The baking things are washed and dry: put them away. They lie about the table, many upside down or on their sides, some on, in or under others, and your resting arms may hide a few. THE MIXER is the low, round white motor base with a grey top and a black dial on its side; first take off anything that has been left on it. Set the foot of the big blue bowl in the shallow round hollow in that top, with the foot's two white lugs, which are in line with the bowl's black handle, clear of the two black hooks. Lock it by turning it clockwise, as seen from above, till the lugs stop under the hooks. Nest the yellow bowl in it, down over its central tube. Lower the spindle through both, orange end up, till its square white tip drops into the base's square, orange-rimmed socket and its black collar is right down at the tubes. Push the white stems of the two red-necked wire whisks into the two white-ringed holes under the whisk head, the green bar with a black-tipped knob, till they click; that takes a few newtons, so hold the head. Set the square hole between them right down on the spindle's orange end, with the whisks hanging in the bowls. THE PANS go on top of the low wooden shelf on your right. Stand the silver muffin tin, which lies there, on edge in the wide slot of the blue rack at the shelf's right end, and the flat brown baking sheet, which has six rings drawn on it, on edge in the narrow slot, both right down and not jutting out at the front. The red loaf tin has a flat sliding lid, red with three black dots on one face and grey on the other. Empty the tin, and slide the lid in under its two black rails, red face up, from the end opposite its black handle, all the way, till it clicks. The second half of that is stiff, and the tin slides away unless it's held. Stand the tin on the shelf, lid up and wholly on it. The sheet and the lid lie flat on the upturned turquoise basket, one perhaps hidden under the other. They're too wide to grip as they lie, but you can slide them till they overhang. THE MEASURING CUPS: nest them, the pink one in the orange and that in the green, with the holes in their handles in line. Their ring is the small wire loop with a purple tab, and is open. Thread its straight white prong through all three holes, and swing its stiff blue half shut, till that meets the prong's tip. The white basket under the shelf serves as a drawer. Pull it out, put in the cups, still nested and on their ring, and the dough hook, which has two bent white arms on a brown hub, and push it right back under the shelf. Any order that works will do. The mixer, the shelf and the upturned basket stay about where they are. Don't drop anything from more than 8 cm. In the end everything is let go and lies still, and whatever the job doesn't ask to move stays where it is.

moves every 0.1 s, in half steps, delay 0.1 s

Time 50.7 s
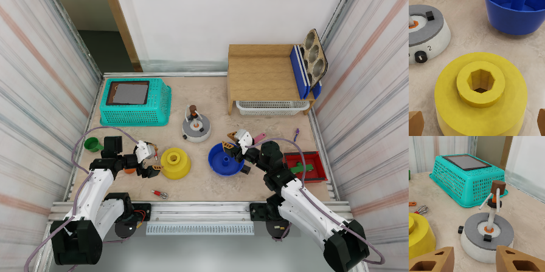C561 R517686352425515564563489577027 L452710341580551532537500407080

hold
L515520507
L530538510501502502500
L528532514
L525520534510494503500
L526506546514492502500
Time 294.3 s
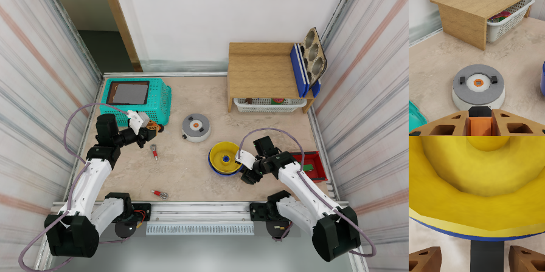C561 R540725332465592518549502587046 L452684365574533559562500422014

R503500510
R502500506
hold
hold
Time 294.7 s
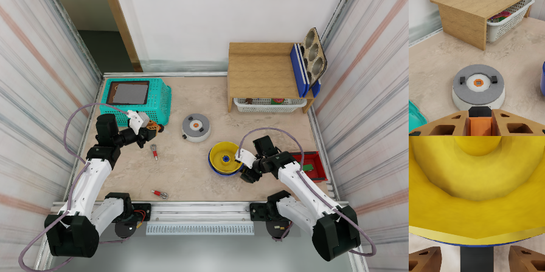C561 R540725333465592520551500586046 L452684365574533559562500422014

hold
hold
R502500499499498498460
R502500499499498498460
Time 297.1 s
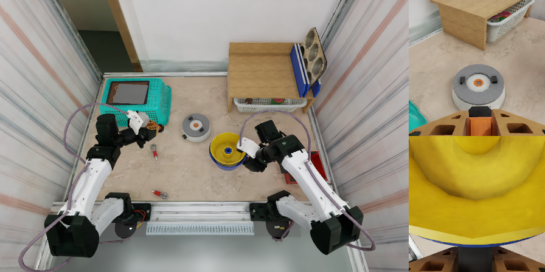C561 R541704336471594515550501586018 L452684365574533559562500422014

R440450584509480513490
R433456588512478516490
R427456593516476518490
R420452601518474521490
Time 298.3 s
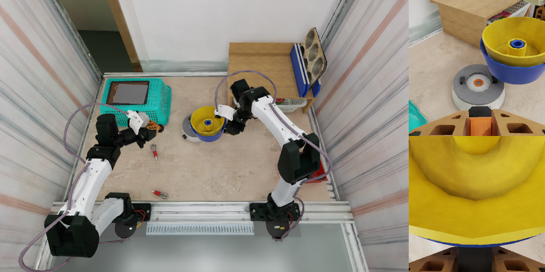C561 R523703373470595507530502595018 L452684365574533559562500422014

R424462573505474521490
R431464558504476519490
R438468540501478519490
R448478521501482519490
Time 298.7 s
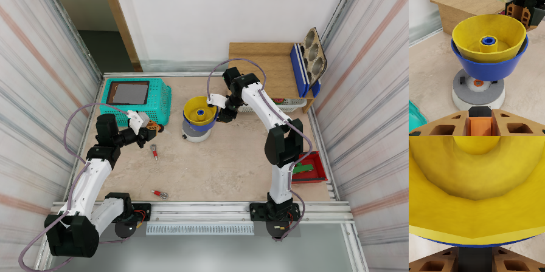C561 R516703387468595507521500598018 L452684365574533559562500422014

R454486509501484519490
R460490502501488519490
R460486502503490520490
R460488502503490520490
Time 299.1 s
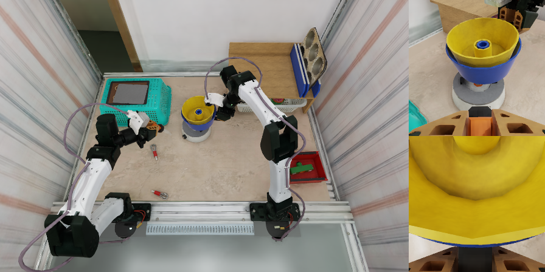C561 R514704389469595505518501598018 L452684365574533559562500422014

R461492504503492520490
R461498504503492520490
R462500506503492520490
R460500507505492521490
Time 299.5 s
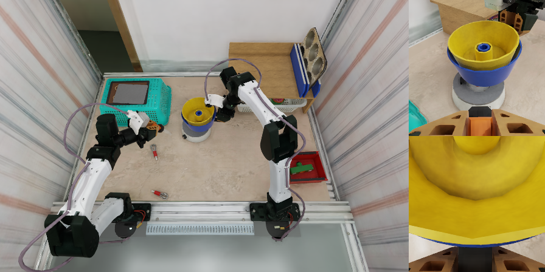C561 R515707388469595503517502598018 L452684365574533559562500422014

R459492508505492521490
R460486510507492522490
R458478511507492522490
R460478510507492522490
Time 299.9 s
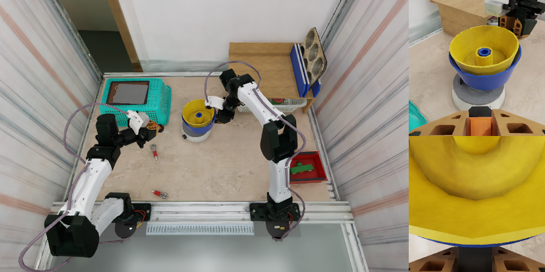C561 R515709388469595503517503599018 L452684365574533559562500422014

R460478507505494521490
R460478507505494521490
R465480506504494519490
R471482504503496515490
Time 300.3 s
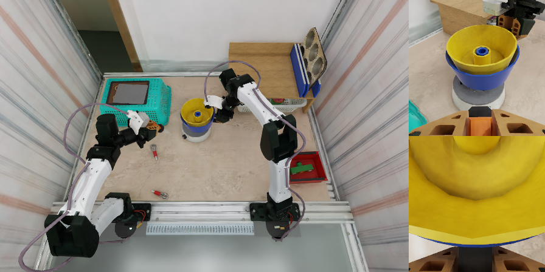C561 R513708389466594504516502599018 L452684365574533559562500422014

R481484501501496512490
R488488501502498506490
R494490502
R498492504
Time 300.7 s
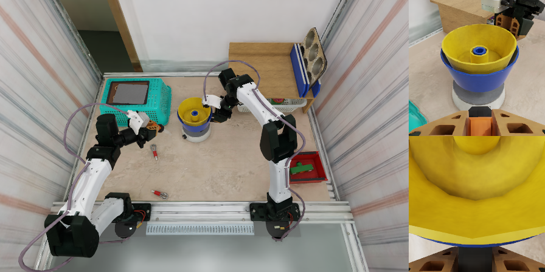C561 R510707388461592503514503599018 L452684365574533559562500422014

R498492504
R501492504
R501492504
R501496502
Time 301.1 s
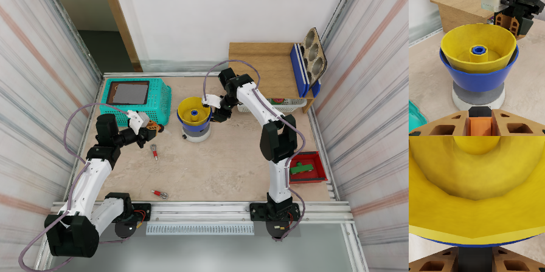C561 R509707389460592504514502599018 L452684365574533559562500422014

hold
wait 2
R501504504501500502490
R498508507504500502490
R497510510
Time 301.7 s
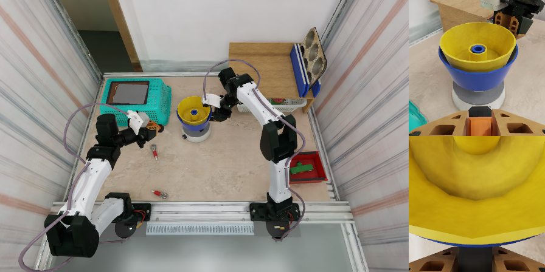C561 R509706389460592504514501599018 L452684365574533559562500422014

R500518507
R501524502
R503528498
R505532494
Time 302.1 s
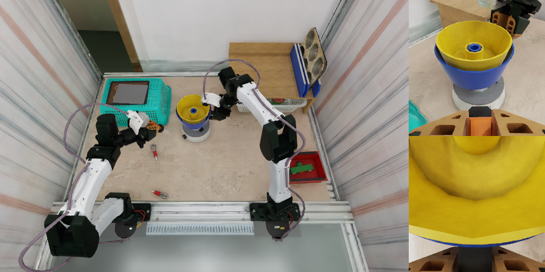C561 R508706391459591507514499599018 L452684365574533559562500422014

R507534492
R507532492
R505528494
R505526496
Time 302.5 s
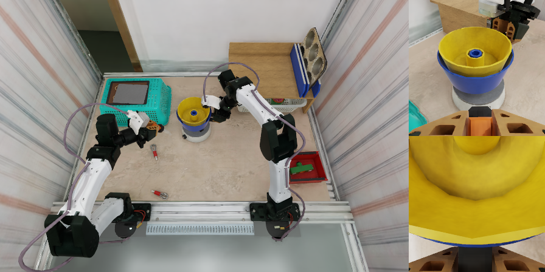C561 R509710390459591506514500599018 L452684365574533559562500422014

R505524496
R505526494
R505526494
R505524494
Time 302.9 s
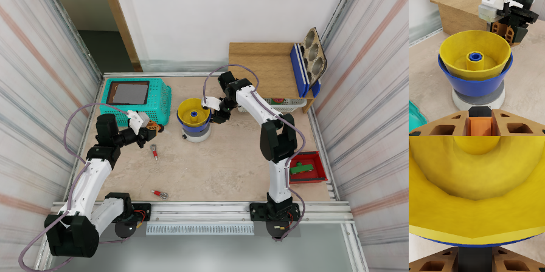C561 R508712391459591506514499599018 L452684365574533559562500422014

R507526492
R510530490
R514534485494502495490
R516536481491502491490
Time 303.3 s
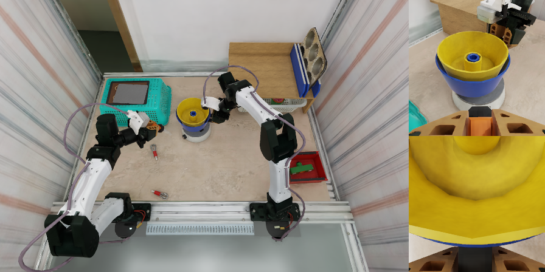C561 R507713392457590508513498599018 L452684365574533559562500422014

R519534479490502490490
R519534479490502490490
R519534479490502490490
R519534479490502490490
R519534479490502490490
R519534479490502490490
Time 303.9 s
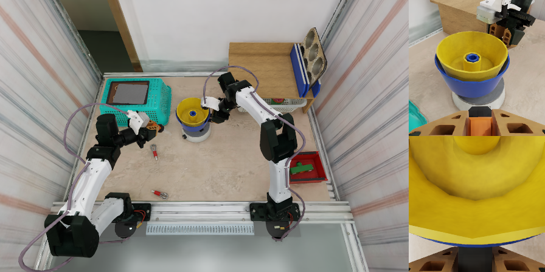C561 R507713392456589508513498599018 L452684365574533559562500422014

R500500500500500500490
R500500500
hold
hold
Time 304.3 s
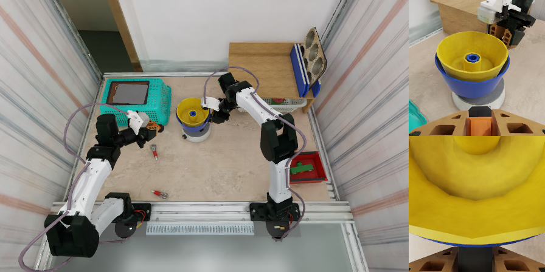C561 R507713392456589509513497599018 L452684365574533559562500422014

R500492500
R500484500
R502478499
R504472499499498498490
R507472500496496498490
R510476500495494496490
R511480505496492498490
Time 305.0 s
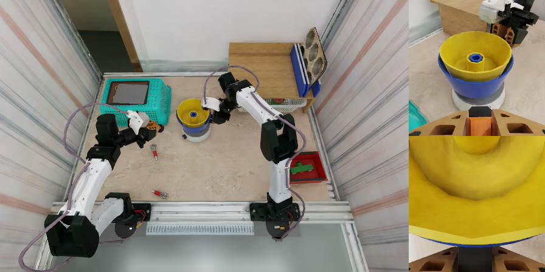C561 R508712390458590505511500599018 L452684365574533559562500422014

R511486505496492498490
R508486504497494500490
R506484508
R505482511
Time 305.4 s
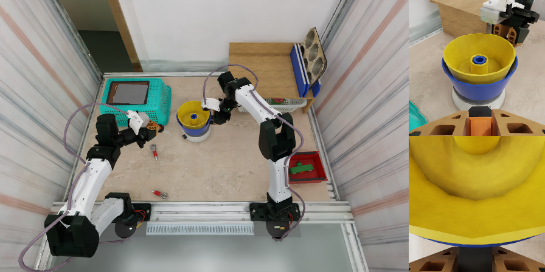C561 R509712389460591501508503600018 L452684365574533559562500422014

R503482515
R503482515
R502484513
R499490506
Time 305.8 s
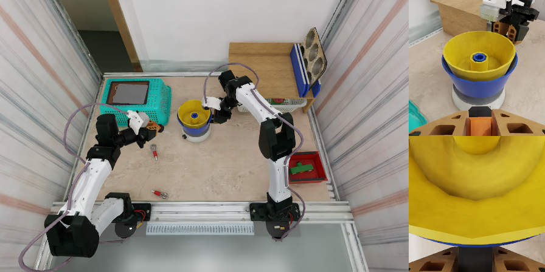C561 R510711390459591501508502600018 L452684365574533559562500422014

R497496500
R495500496
R495500496
R494498499
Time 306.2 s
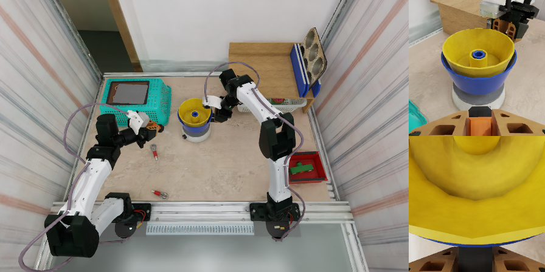C561 R510710390459591502508502600018 L452684365574533559562500422014

R494498499
R494498499
R496498501
hold
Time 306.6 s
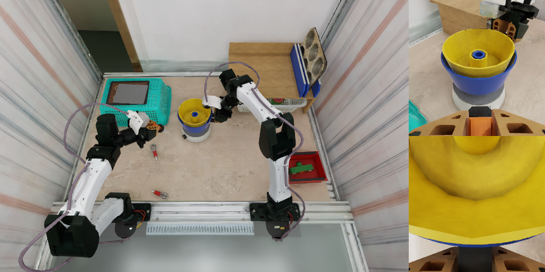C561 R510710390459591501508502600018 L452684365574533559562500422014

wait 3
R502502499
R503504498
R503508498
R503510498
R503514498
R503518498
R503520498
R503522498
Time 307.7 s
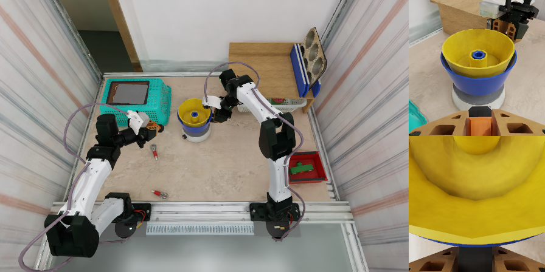C561 R510711390458591501508502600018 L452684365574533559562500422014

R502518499
R502514499
R503510500
R503510500
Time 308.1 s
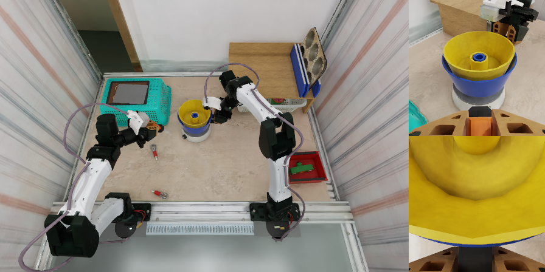C561 R510712390459591501508503600018 L452684365574533559562500422014

R503510500
R502510499
R502506499
hold
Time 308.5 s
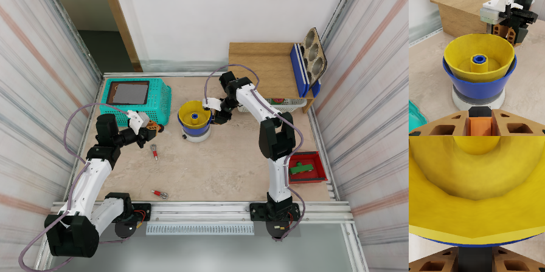C561 R510714390459591500508503600018 L452684365574533559562500422014

R501494504
R501492502
R503492500
R502494499
